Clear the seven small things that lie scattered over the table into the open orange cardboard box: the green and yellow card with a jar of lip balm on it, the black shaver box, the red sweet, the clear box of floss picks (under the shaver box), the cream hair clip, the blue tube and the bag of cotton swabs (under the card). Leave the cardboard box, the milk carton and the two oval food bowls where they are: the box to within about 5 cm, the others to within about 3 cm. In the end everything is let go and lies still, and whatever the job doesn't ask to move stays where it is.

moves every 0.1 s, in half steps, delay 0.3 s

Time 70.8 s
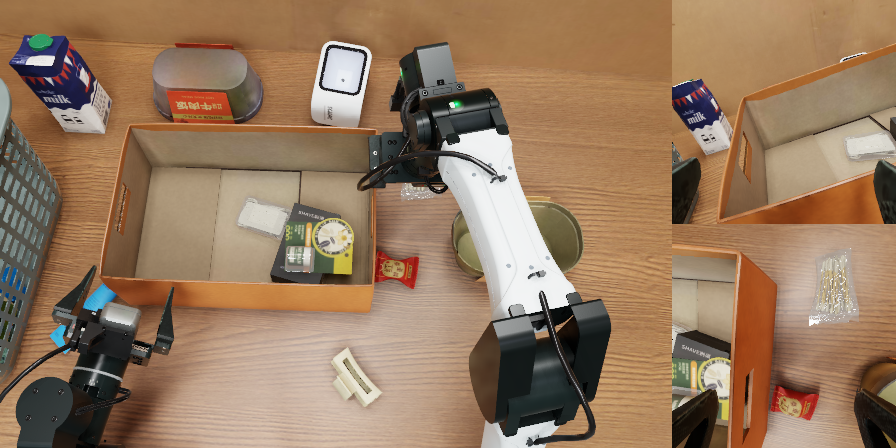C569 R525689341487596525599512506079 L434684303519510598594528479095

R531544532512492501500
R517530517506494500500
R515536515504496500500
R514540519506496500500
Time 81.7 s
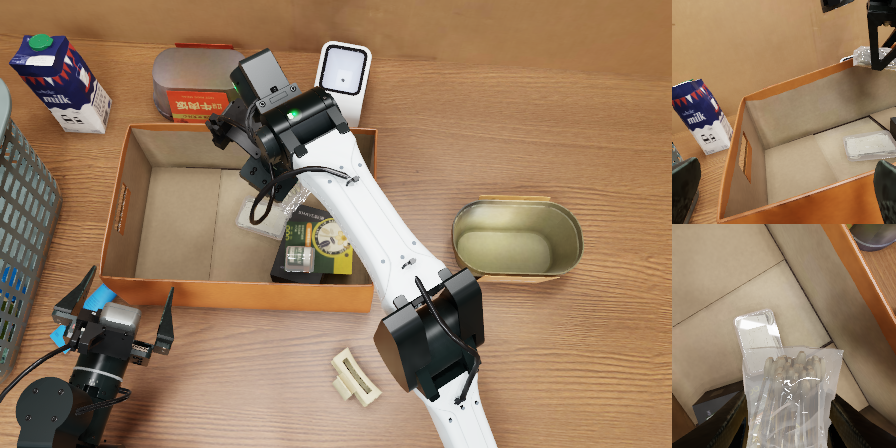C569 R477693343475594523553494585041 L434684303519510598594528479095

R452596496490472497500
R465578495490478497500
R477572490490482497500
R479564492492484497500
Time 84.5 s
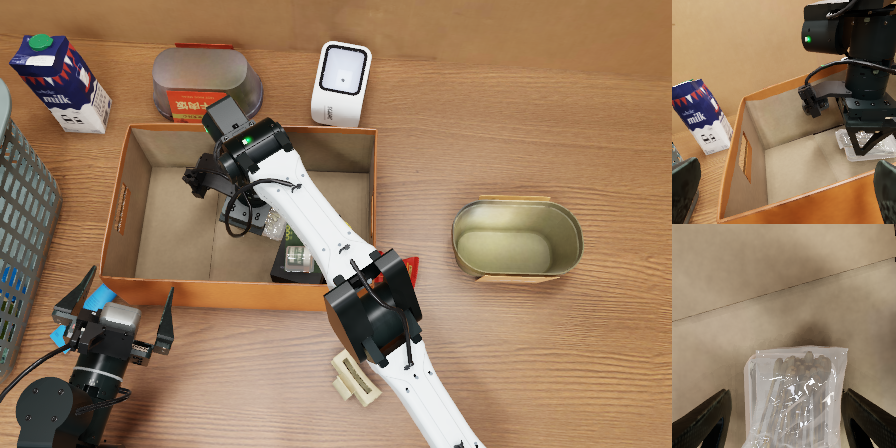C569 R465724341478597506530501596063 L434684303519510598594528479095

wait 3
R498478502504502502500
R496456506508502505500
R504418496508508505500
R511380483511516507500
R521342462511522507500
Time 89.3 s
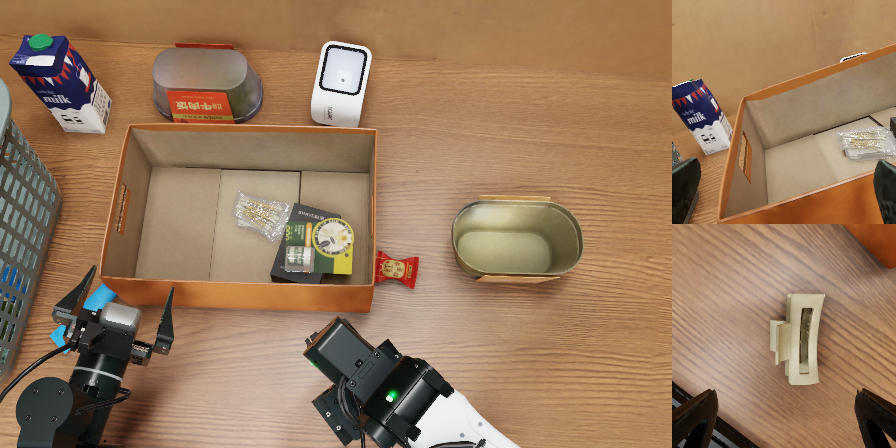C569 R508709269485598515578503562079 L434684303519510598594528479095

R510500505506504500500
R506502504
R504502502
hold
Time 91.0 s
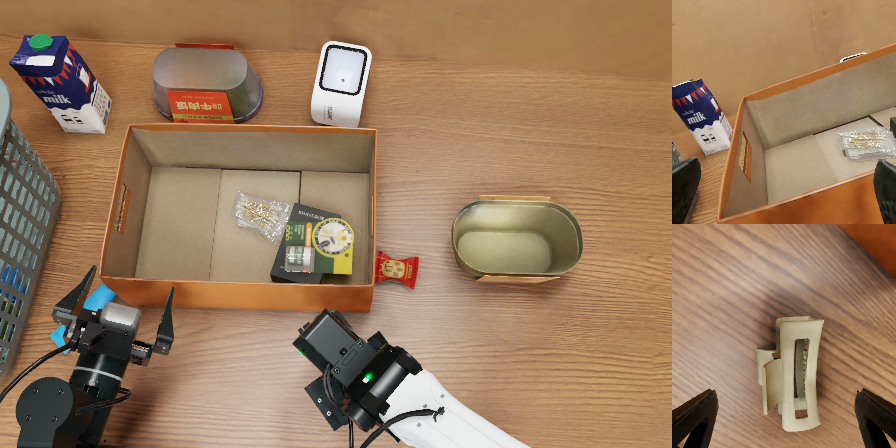C569 R506719274489598516580500560079 L434684303519510598594528479095

R504526496494498498500
R504526498494498498500
R504528498492498497500
R504528498492498497500
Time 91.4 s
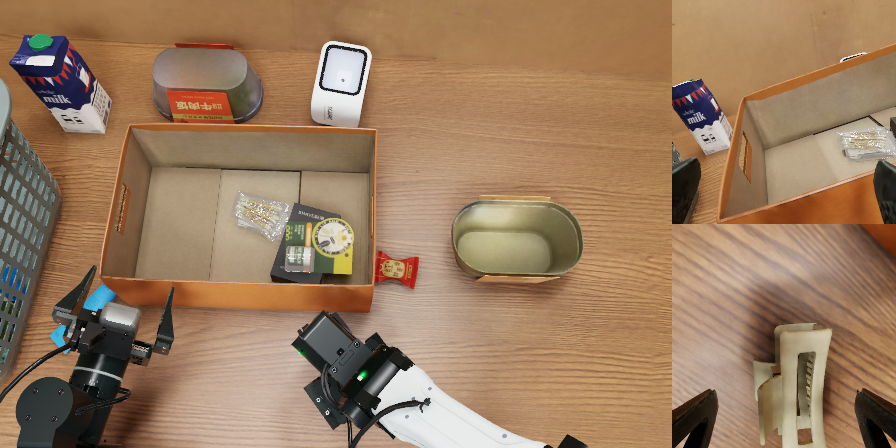C569 R506724274489598516580499560079 L434684303519510598594528479095

R504524498494498498500
R504518496494498498500
R506512494494498498500
R504510496494498498495
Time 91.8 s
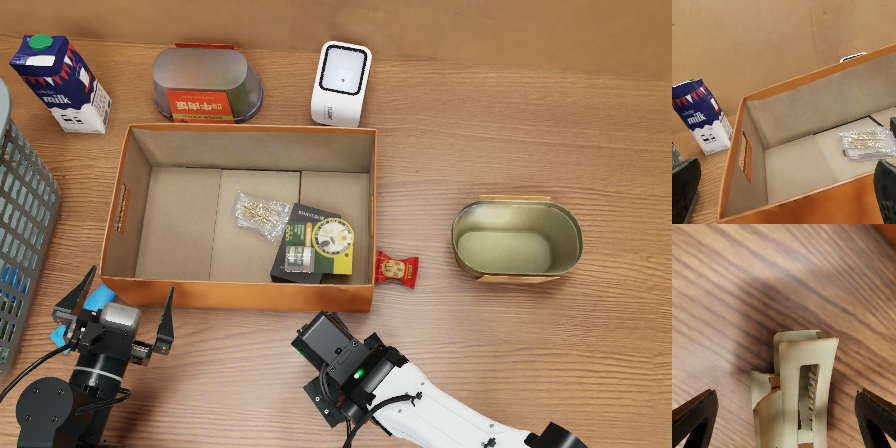C569 R506727275490598515580499560079 L434684303519510598594528479095

R504510496494500498495
R504510496494498498490
R502508496494498498490
R500504498496498500490
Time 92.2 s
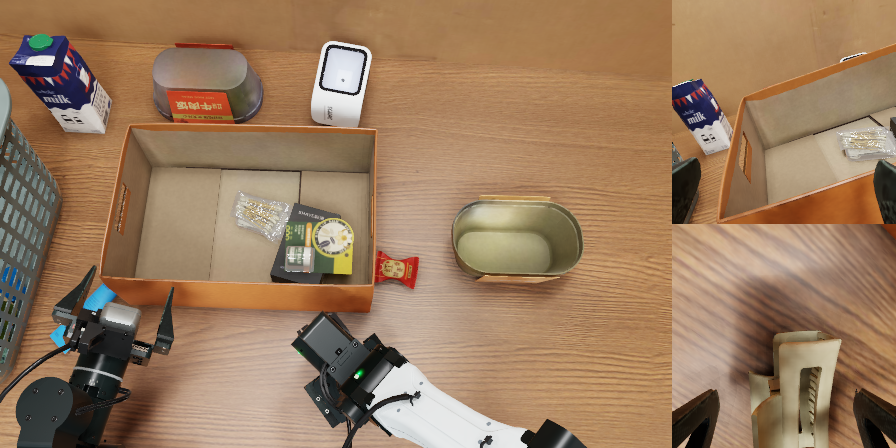C569 R506727275490598515580499560076 L434684303519510598594528479095

R498500498498500502490
R498498500498500502490
R498498500500500500490
R498498500500500500490
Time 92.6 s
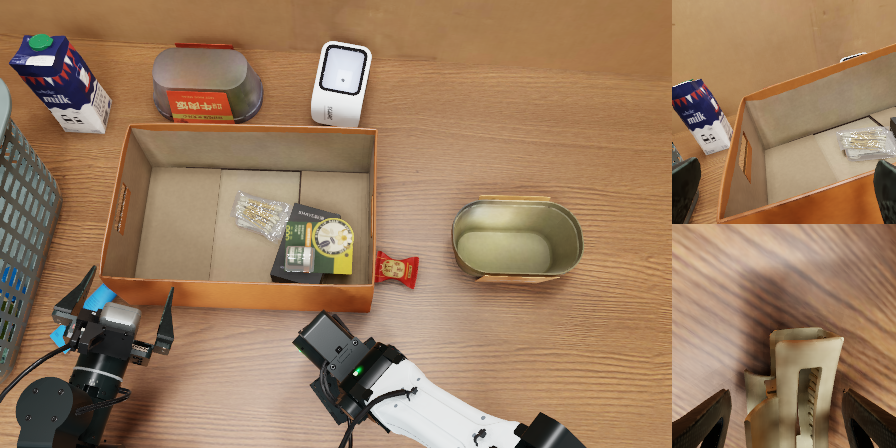C569 R506729274491599513580500560062 L434684303519510598594528479095

R498498500500500500490
R498498500500500500490
R498498500500500500490
R498498500500500500490
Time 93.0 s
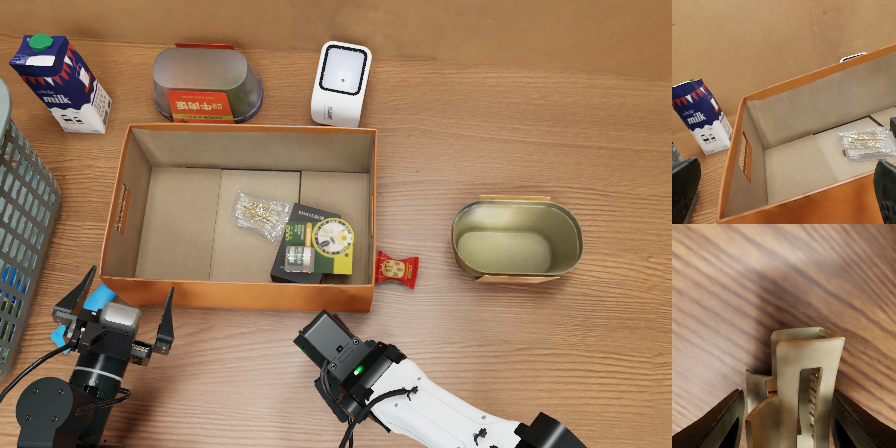C569 R506729274490599512580500560046 L434684303519510598594528479095

R500500500500500500490
R500500500500500500490
R500500500500500500495
R500500500500500500495
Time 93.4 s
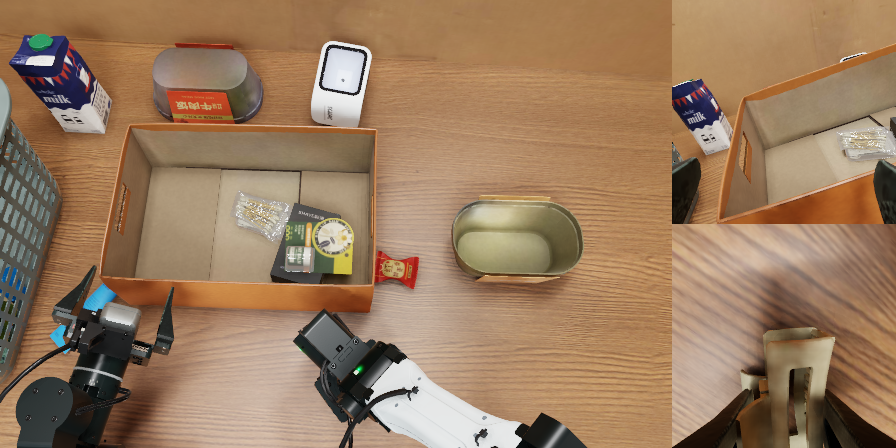C569 R506728274490599513580500560038 L434684303519510598594528479095

R500500500500500500495
R500500500500500500505
hold
hold
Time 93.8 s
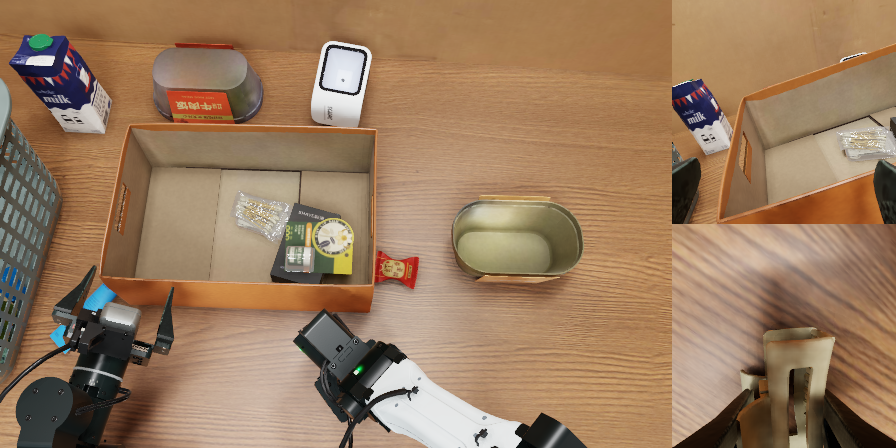C569 R506728274490599513580500560037 L434684303519510598594528479095

R491480509507500507500
R483458515513500515500
R477420516517504515500
R475390514517508513500
R461368519515514513500
R446352528517518515500
R441350535515522515500
R439352539513526515500
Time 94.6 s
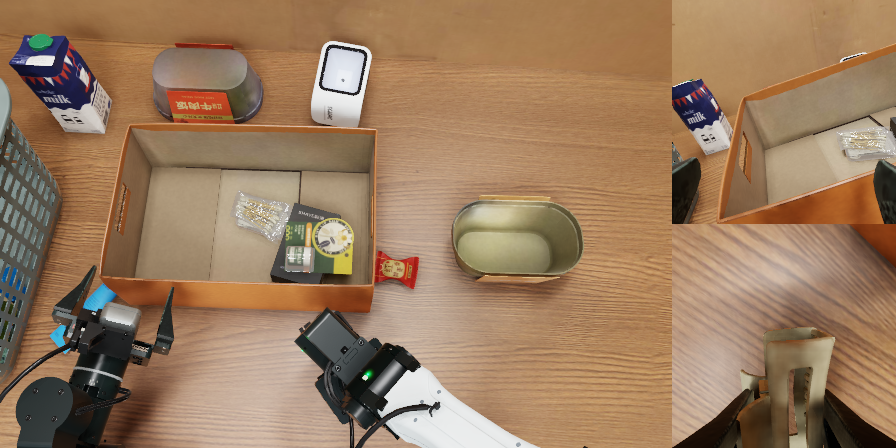C569 R505718274487598515581502559037 L434684303519510598594528479095

R438364549511528515500
R438380555509528511500
R449410560507526507500
R455426566507526507500
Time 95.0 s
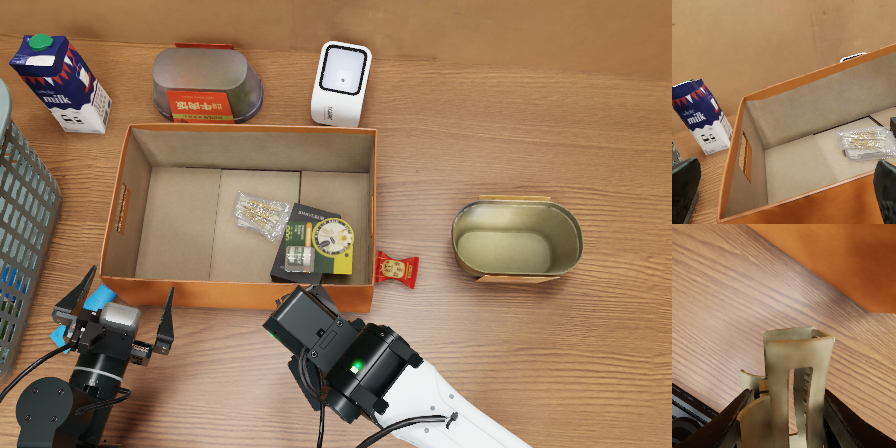C569 R498698277483597519585504553037 L434684303519510598594528479095

R464446571504526506500
R468456579502526504500
R473470586502526504500
R473476586502524504500
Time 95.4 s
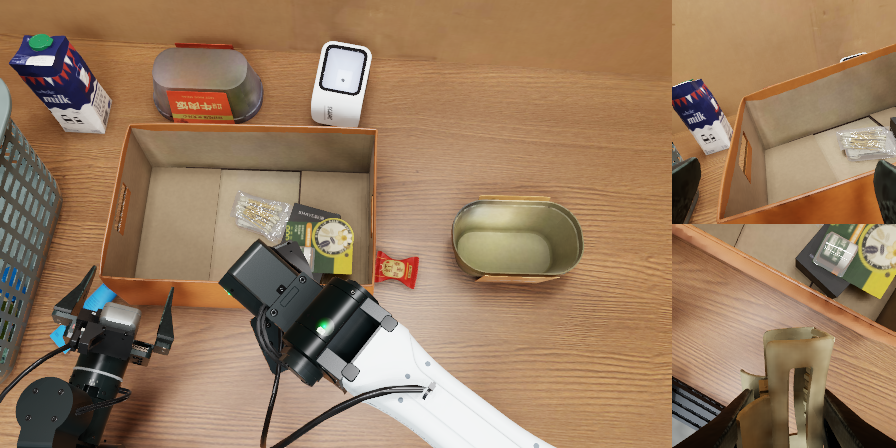C569 R487681287481596522590508543037 L434684303519510598594528479095

R475486584502524504500
R472490582500522506500
R472500582500522506500
R470506581500522506500
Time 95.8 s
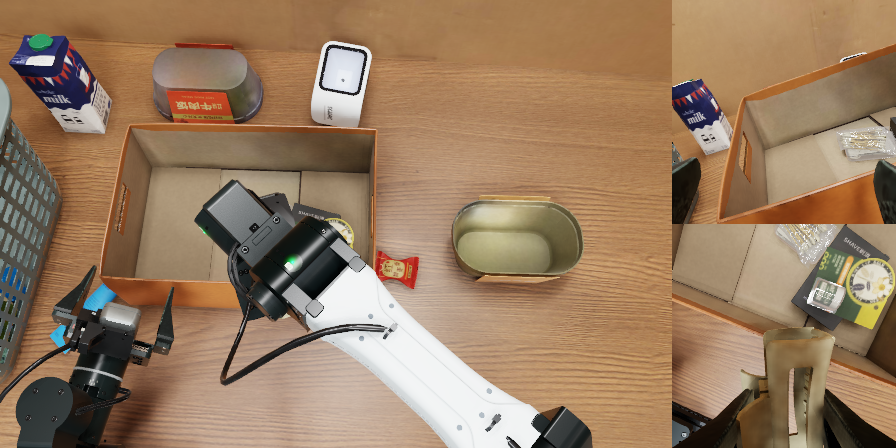C569 R482677300482596524594510532037 L434684303519510598594528479095

R468518573498522506500
R467528567496522504500
R466542553494520502500
R465550543492520501500
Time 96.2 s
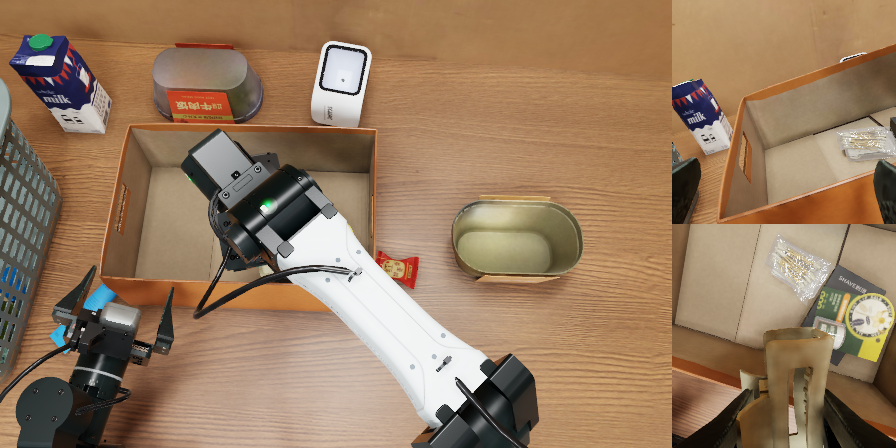C569 R476679313483595525597511522037 L434684303519510598594528479095

R464558529490518499500
R463562519490516499500
R465566509490514497500
R462568501492512497500
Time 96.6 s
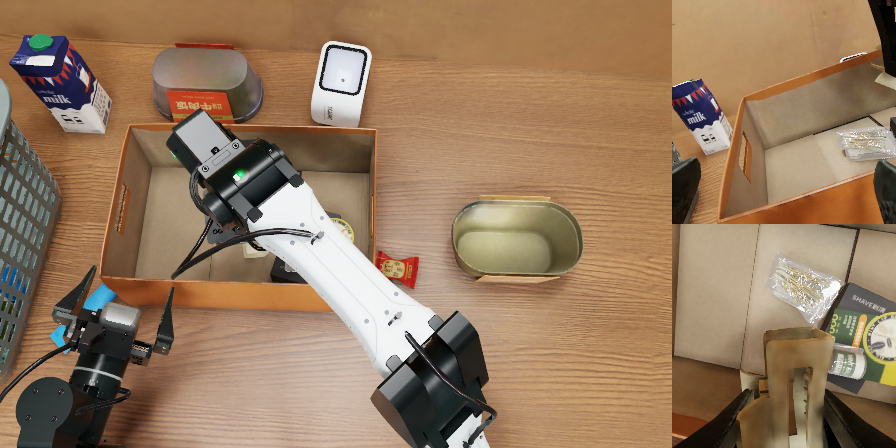C569 R471688322486596522598511514037 L434684303519510598594528479095

R462568497492512497500
R459570491492510497500
R459570493494510496500
R463566495494512496500
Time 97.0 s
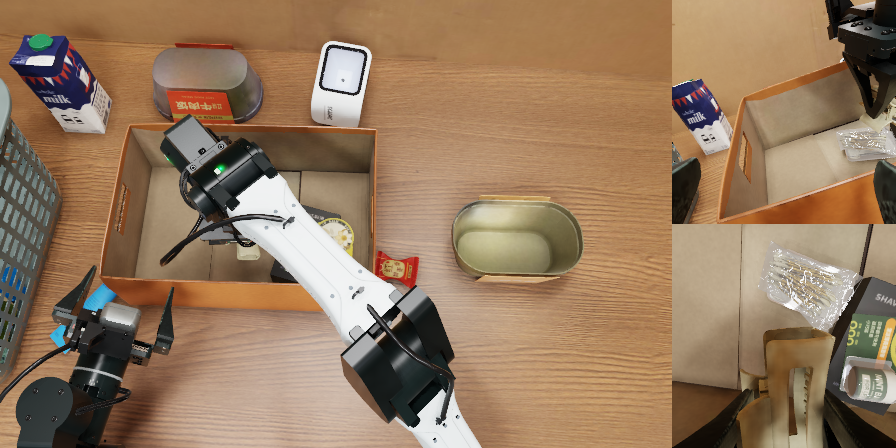C569 R468701324491598516599508506037 L434684303519510598594528479095

R470546498498510498500
R476538500500508500500
R480530500500506500500
R482530497500506498500
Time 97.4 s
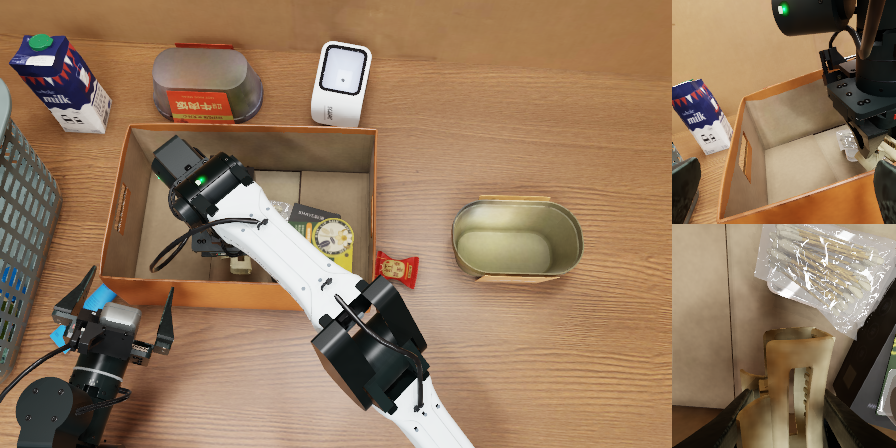C569 R464714322496599510600504501037 L434684303519510598594528479095

R484534495498506498500
R484524495
R484516497500502500500
R486514497
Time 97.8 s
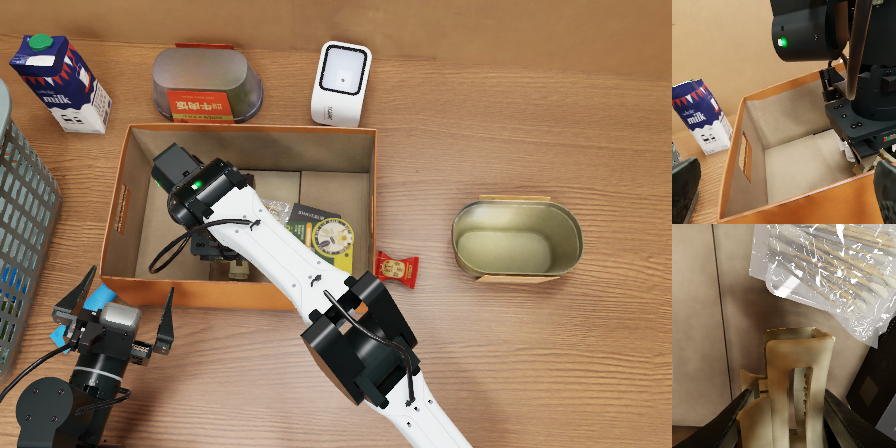C569 R463720322497600508600503498037 L434684303519510598594528479095

R486518497500500498500
R490520495
R491524493498500496500
R491516493
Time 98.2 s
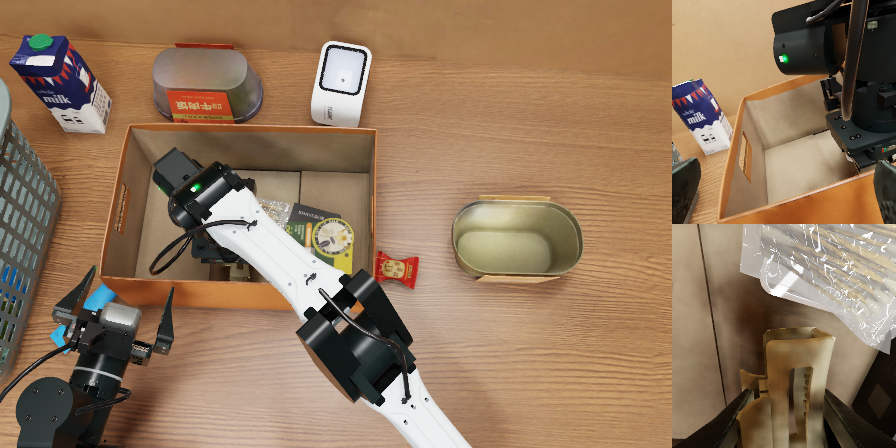C569 R463722322498600507600502497037 L434684303519510598594528479095

R489512493
R488506495
R488498497502500500523
R488498497502500500523
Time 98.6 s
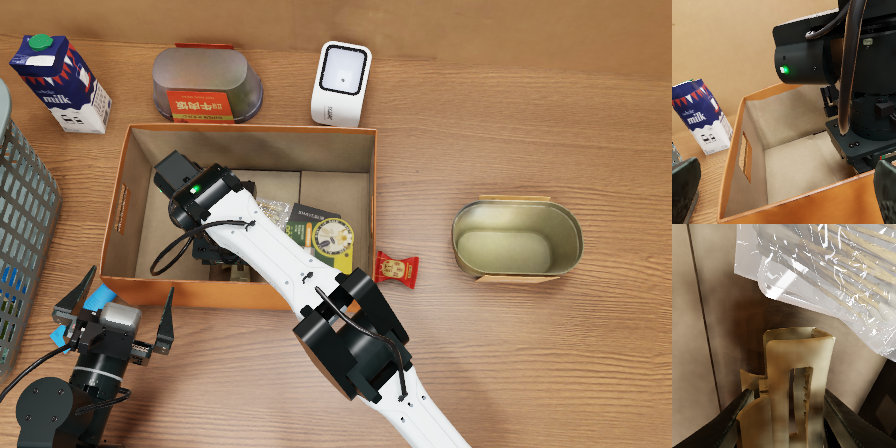C569 R463725322499600506600501497037 L434684303519510598594528479095

R488500495502500500513
R492504495
R496504496
hold
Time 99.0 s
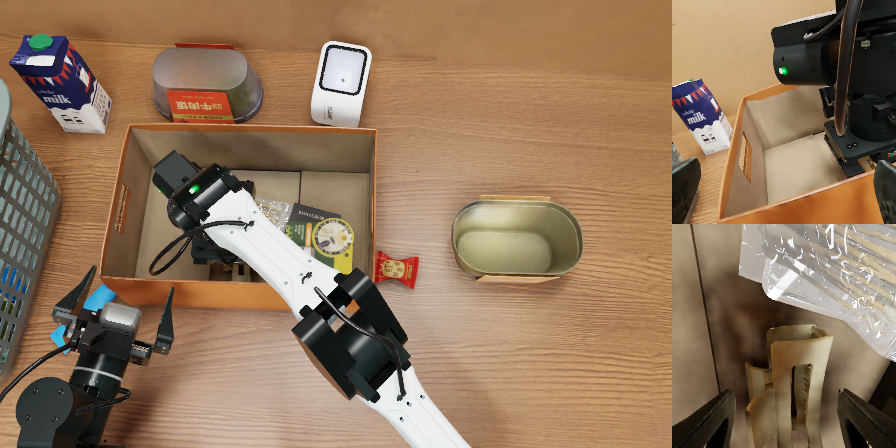C569 R462725322499600506600501497059 L434684303519510598594528479095

hold
R502498504
hold
hold
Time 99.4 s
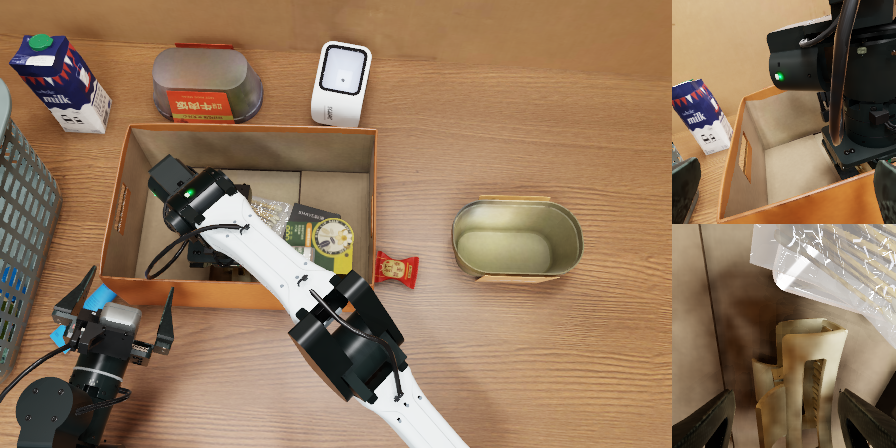C569 R461726321499600506600501497059 L434684303519510598594528479095

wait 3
R498476504504500504500 L487508491486496497481
R495454508509500507500 L474518482471490494481
R506426506511502509500 L468506478471486494491
R518400501513502509500 L470488482479488494500
R522388498515504511500 L475492488481490493500
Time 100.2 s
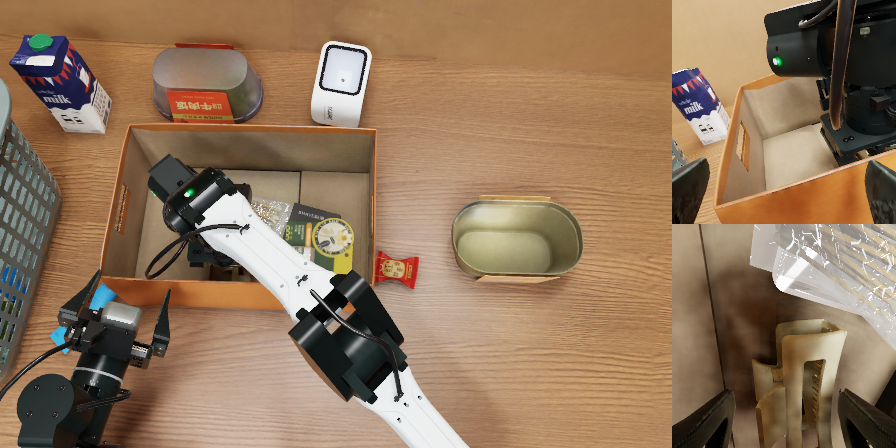C569 R461726321499600506600501497059 L432688302517518597594526479081

R536388497515504509500 L477504490480490496500
R552402492510506505500 L479506492480490496500
R563414491508506501500 L477508492480488498500
R554434498506506502500 L482500495488490499500
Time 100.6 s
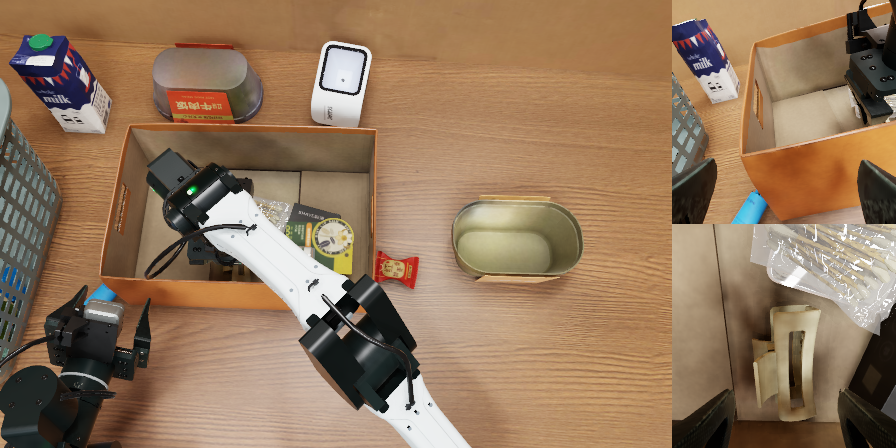C569 R463716320497600509600503497059 L426691298509533594597520484077

R562434497506506502500 L476504496486488499500
R569434490506506500500 L465510495480484500500
R569434488506504500500 L465512495478484500500
R571428490510504501500 L461516495474482500500
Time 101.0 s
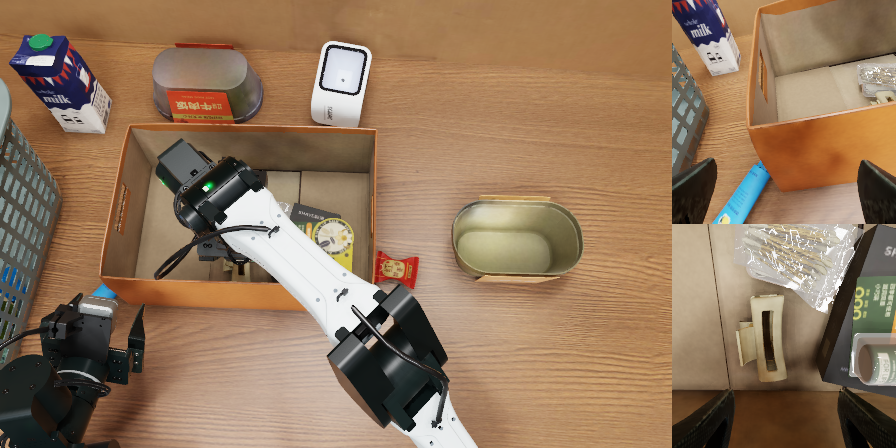C569 R469706318497599512600504495059 L424694297505544590598517486077

R575430486510504501500 L456520496470480500500
R583432483510504501500 L448528496466476501500
R585432483510504501500 L444532496464476503500
R587438483512502501500 L442534497464476503500
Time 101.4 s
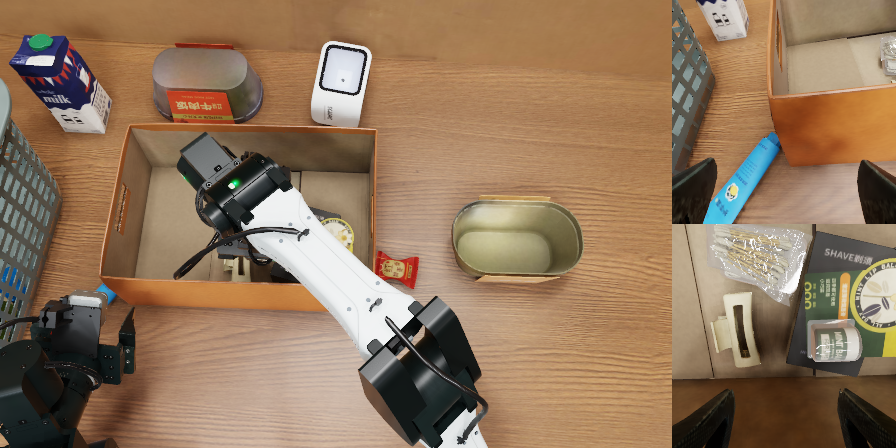C569 R478698316498599514600503492059 L419699295499557582599513493077

R589446481512502501500 L442534497464476505500
R591454481512502501500 L444532498465480509500
R591460481512502501500 L444528502467482513500
R591468479512502501500 L456510505481488512500
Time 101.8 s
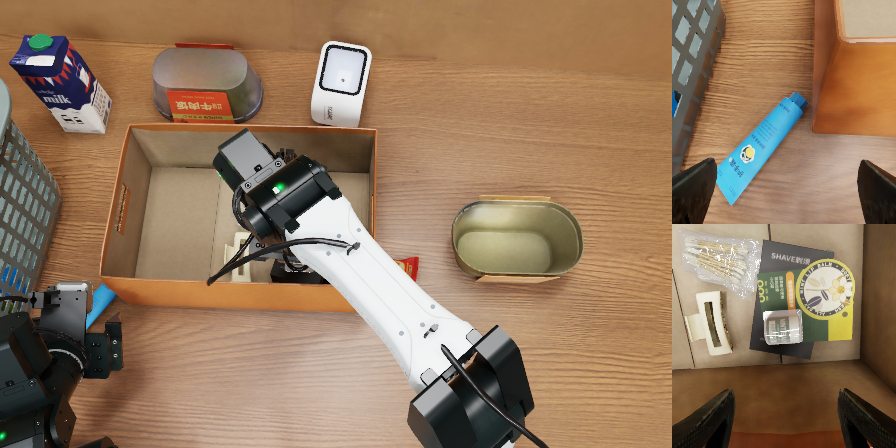C569 R490690313499598518599503489059 L411707293491575566599510503077

R591472479512502501500 L470496506493492511500
R590476477512502501500 L481484508503496510500
R590480477512502501500 L485482509505498508500
R590484475514502499500 L487484509504498506500
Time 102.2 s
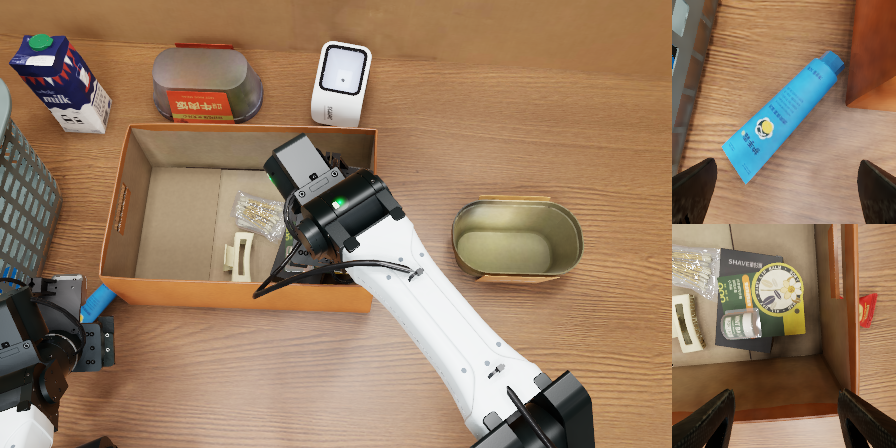C569 R503685310499597522599504486059 L406714291486586549599512508077

R590486473514502499500 L489484511504498506500
R590490473514502499500 L491486509
R590492473514502499500 L494492504
R588494471514502497500 L498496502
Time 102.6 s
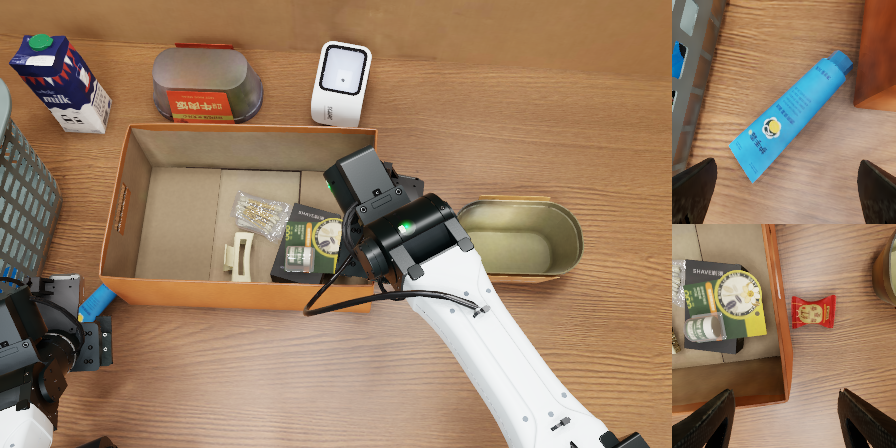C569 R515682308499596527598506483059 L405714291484586548599514509077

R586496469514500497500
R586498469514502497500
R586500469514502497500
R582500467514502495500
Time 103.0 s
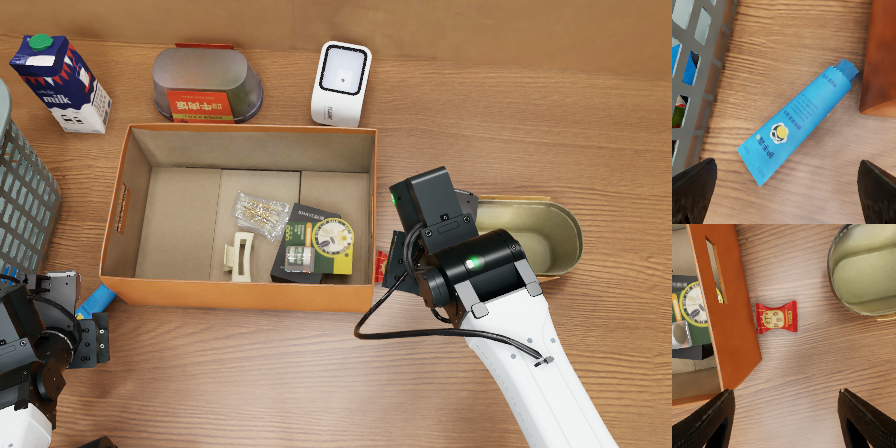C569 R531681304501594534597507479059 L403713292481585549598516510077

R578502468512500495500
R576502468512502495500
R574504468512502495500
R572506466514502495500
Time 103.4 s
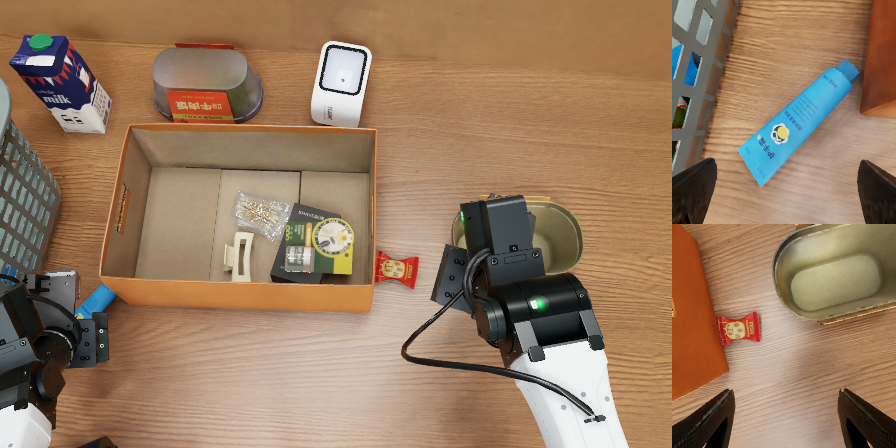C569 R544680300505591540596506474059 L403712292481585549598516510077

R570506466514502495500
R542508475510496497500
R534508477508496497500
R532508479508496497500
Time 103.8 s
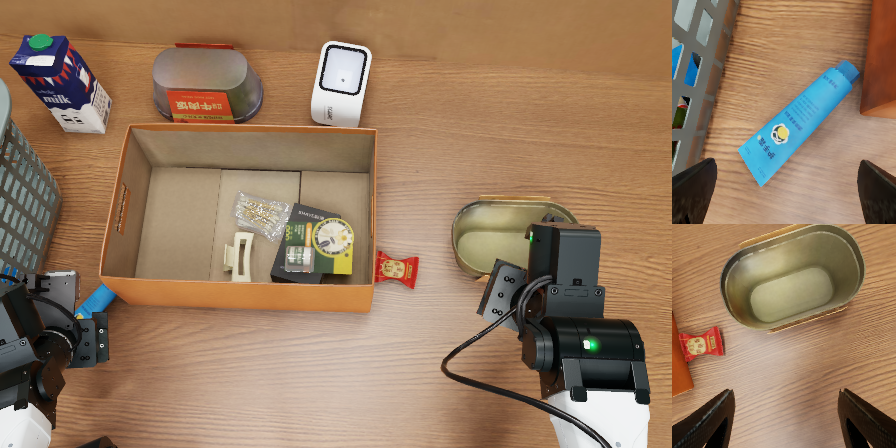C569 R561679296514588546594503466059 L403712293481585549598516510077

R534508477508500497500
R521506484508496497500
R515508487506496500500
R515510487506496500500
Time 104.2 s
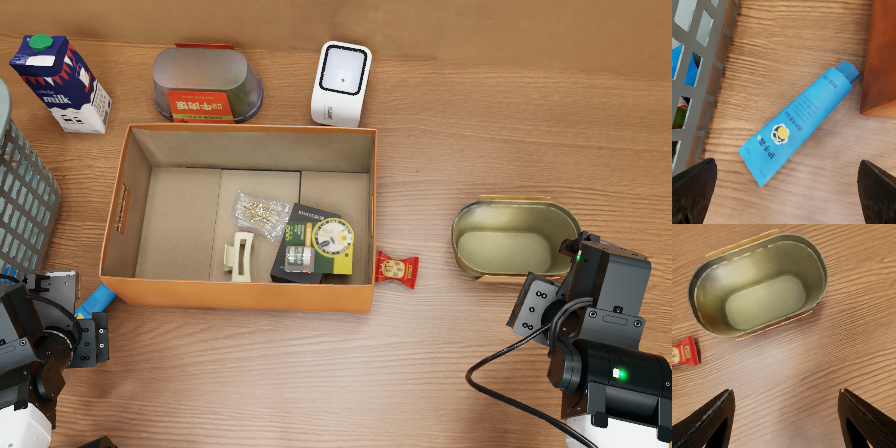C569 R569679292518585549593502462059 L403712293481585549598516510077

R513510487506498500500
R509508487506496500500
R509508489506496500500
R509508489506498500500
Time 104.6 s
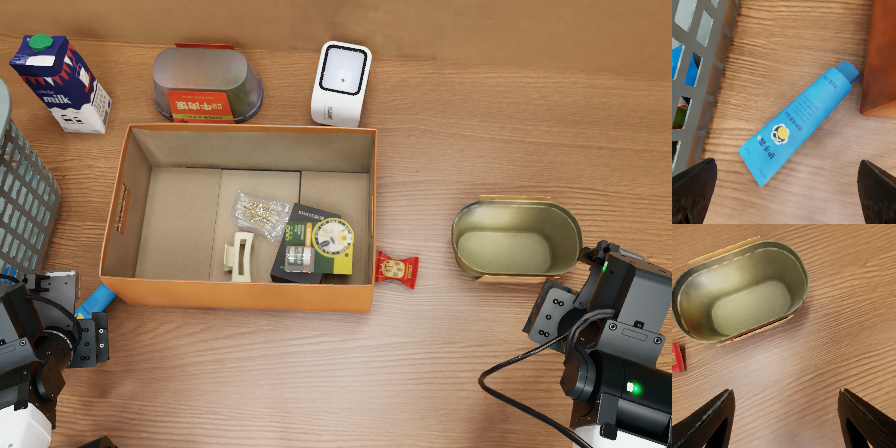C569 R574678291521584550592500460059 L403712293481585549598516510077

R509508489506498500500
R505508492506498500500
R500508494506496502500
R496510494504494502500
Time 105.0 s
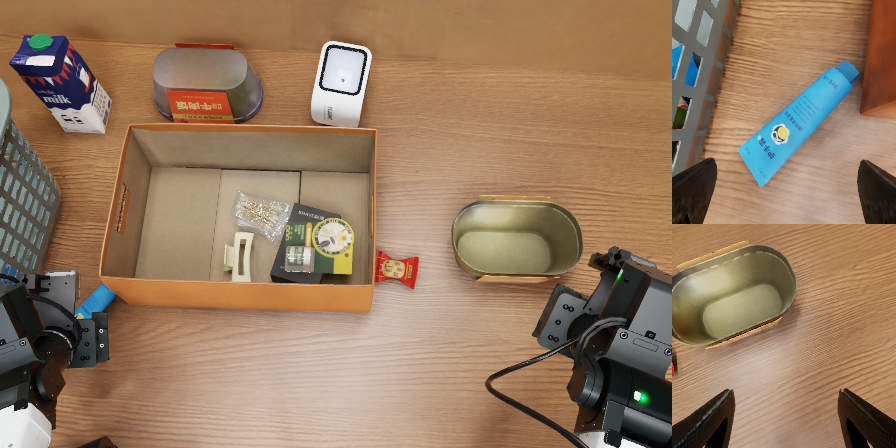C569 R577678289524583551591499459059 L403712293481585549598516510077

R494510494504494502500
R494508496504496502500
R494508496504496504500
R494506496
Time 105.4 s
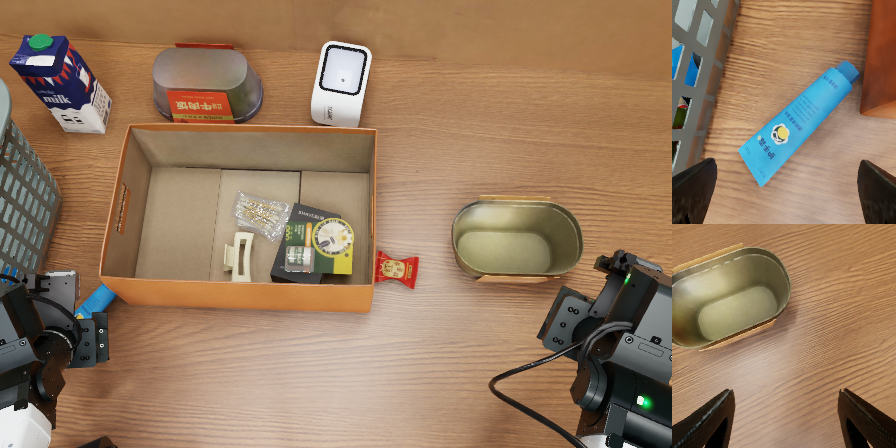C569 R578678289524582551591499459059 L403712293481585549598516510077

R496504498
R496502500
hold
hold
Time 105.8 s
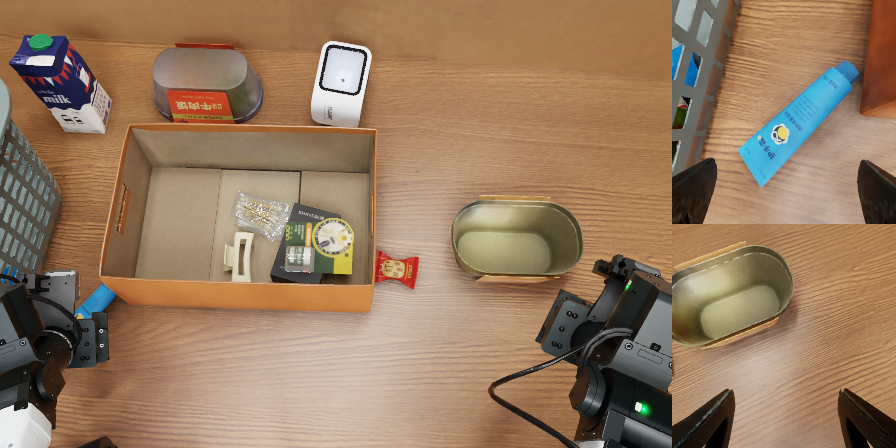C569 R578679289523582553591500459059 L403712293481585549598516510077

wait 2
L498516506494512496500
L495532514489522491500
L496550522487528489500
L506562522487530487500
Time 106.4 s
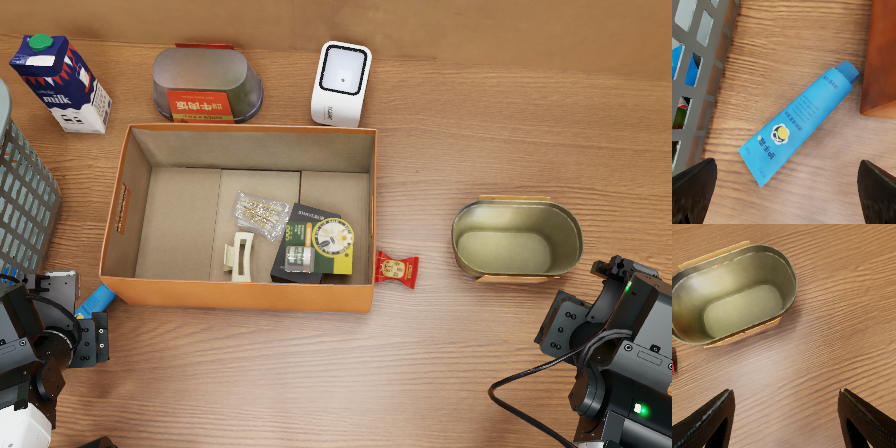C569 R577679289522582553592501460059 L403712293481585550598516510077

L511550515489526489500
L509542511493518493500
L507534513498512494500
L505534508498506494500
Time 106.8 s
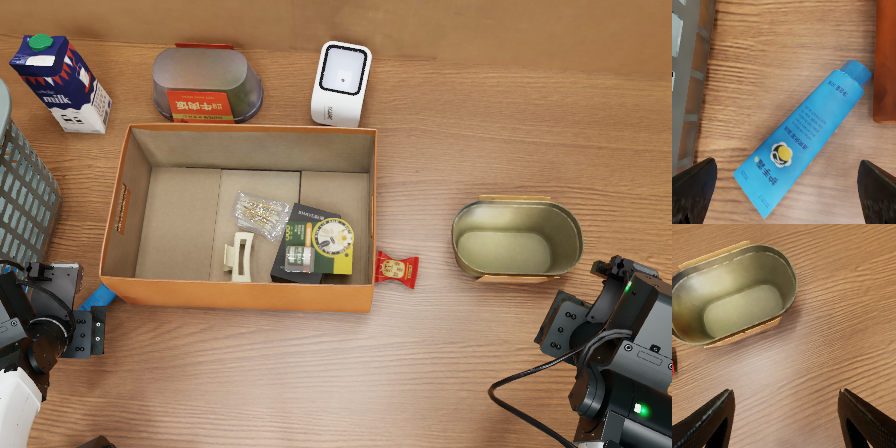C569 R577679289522582553592501460059 L401719297489588546599512499077

L508534501495504492500
L510530497494504494500
L510530495494504494500
L510530495496502494500
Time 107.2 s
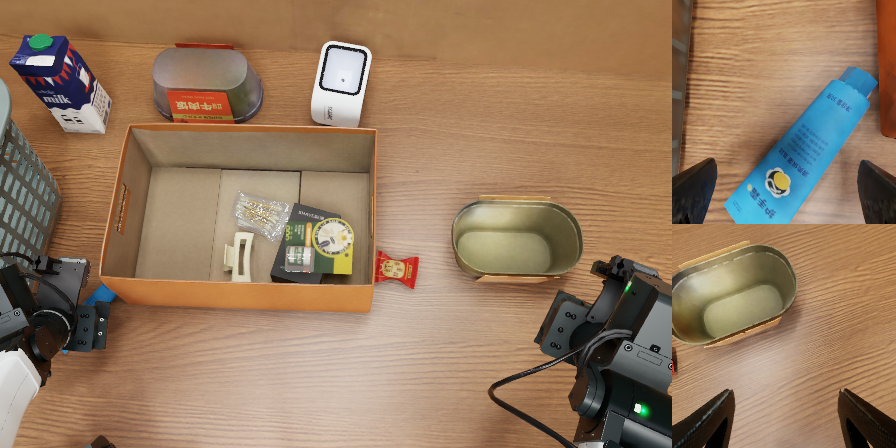C569 R577679289522582553592501460059 L401723300492588546599512494077

L510532495496502494500
L511532493494502494500
L515530487491502493500
L515524483492502495500
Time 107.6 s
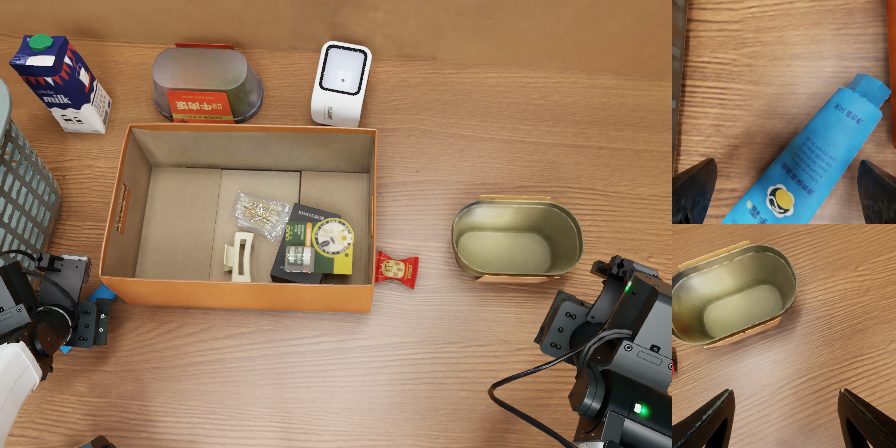C569 R577679289522582553592501460060 L400726302492588547599512494077

L513520485494502494495
L513518485494502494495
L513518485494502494490
L513516487496502494490
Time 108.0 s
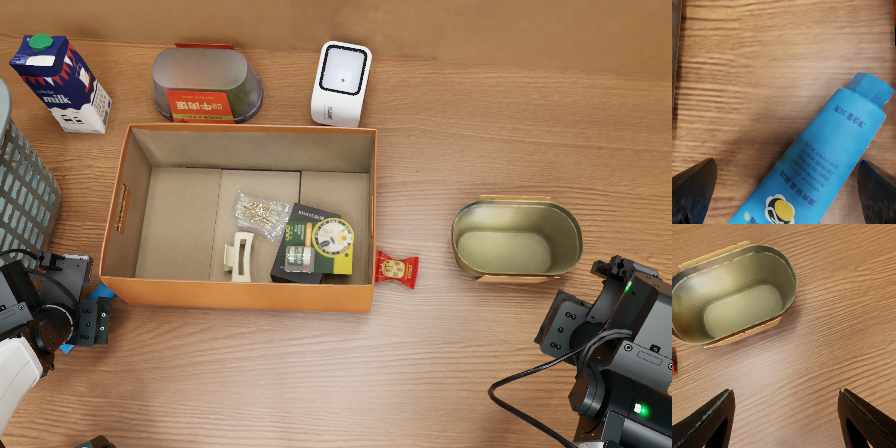C569 R577679289522582553592501460060 L400727303493588546599511494076

L511514487496502496490
L509512489496502496490
L506506494498500498490
L504504496500500498490
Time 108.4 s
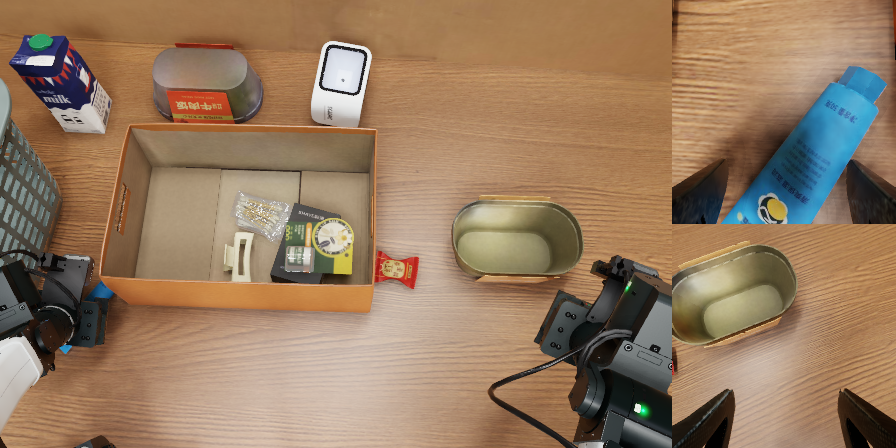C569 R577679289522582553592501460060 L400728302494589545599510493063

L504502498500500500490
L502500500500500500490
L502500500500500500490
L500500498500500500490
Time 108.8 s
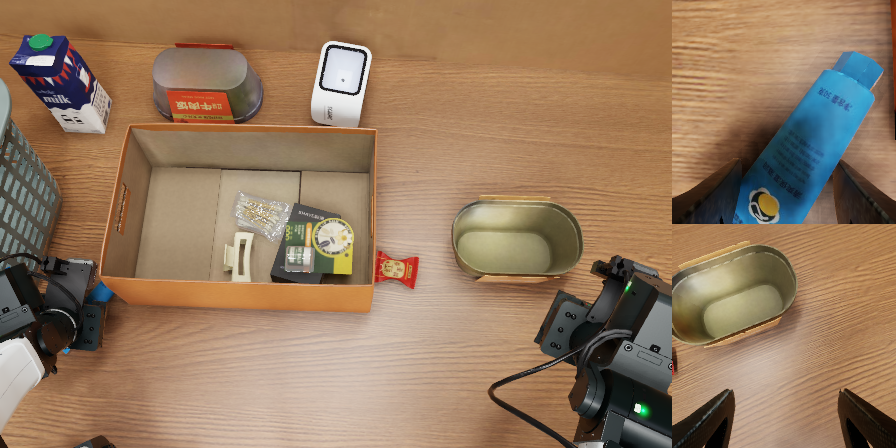C569 R577679289522582553592501460060 L401729301495590544599509493048

L500500498500500500490
L502502496498500500490
L502502496498500500495
L502504496498498500490
